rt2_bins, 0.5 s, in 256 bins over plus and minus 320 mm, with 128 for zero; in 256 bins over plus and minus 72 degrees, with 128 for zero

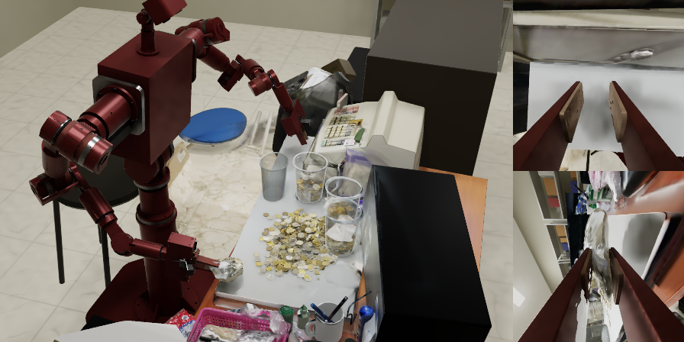R 325 -293 59, 97 16 -16, -16 -2 -99, 14. L 371 473 57, 42 9 -90, 10 -99 -5, 24. Camera 880 -1475 1280, -28 78 -56, 94 34 0

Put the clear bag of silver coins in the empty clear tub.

0 157 191 172 118 97 170 255 128 128 128 128 128 128 170
